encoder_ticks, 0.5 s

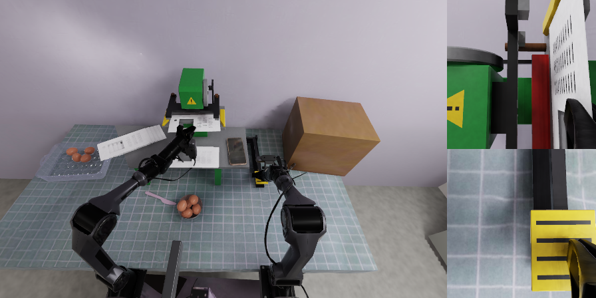R joints 0 99 -62 6 27 -5, 417 -288 85, 47 1 -88, 2 -100 0, 0. L joints -28 102 -81 13 -18 82, 514 51 307, 87 -49 0, 0 -1 -100, 2. Camera -69 -65 893, 63 -2 -78, 0 -100 3
2050,3170,1346,2116,2354,1992,0,1732,3210,1129,2190,1838,2983,2

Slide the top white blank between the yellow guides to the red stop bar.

2050,3170,1346,2116,2354,1992,0,1759,3284,1017,2329,1873,2855,0
